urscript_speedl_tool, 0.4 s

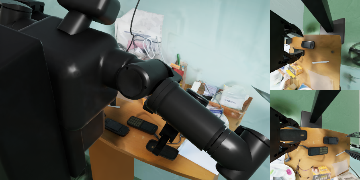R 88 998 820, -28 95 16, 48 0 88, 56. L -108 949 973, 37 90 -25, 50 4 86, 69. Camera 1035, 0 65 76, 100 0 0

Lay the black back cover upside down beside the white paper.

speedl(in_tool([-0.011, -0.005, 0.023, -0.01, -0.03, 0.01]), a=5) # right
rq_move(148) # right
speedl(in_tool([0.014, 0.002, 0.023, -0.05, 0.00, 0.09]), a=5) # left
rq_move(84) # left
